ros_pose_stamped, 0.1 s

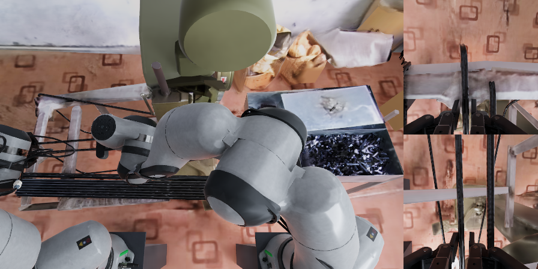R 392 238 194, 21 2 -98, 98 5 21, 19. L 364 618 186, 19 2 -98, 98 5 19, 19. Camera 55 -19 1130, 38 0 -92, 0 -100 0
right_pose: {position: {x: 0.3919, y: 0.2385, z: 0.1939}, orientation: {x: 0.685, y: 0.720, z: 0.079, w: 0.072}}
right_gripper: {position: 0.0193}
left_pose: {position: {x: 0.3639, y: 0.6176, z: 0.1862}, orientation: {x: 0.686, y: 0.721, z: 0.073, w: 0.064}}
left_gripper: {position: 0.0194}

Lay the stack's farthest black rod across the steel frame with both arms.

right_pose: {position: {x: 0.3638, y: 0.2275, z: 0.2325}, orientation: {x: 0.690, y: 0.718, z: 0.061, w: 0.060}}
right_gripper: {position: 0.0189}
left_pose: {position: {x: 0.3482, y: 0.6165, z: 0.2320}, orientation: {x: 0.690, y: 0.719, z: 0.060, w: 0.058}}
left_gripper: {position: 0.0193}
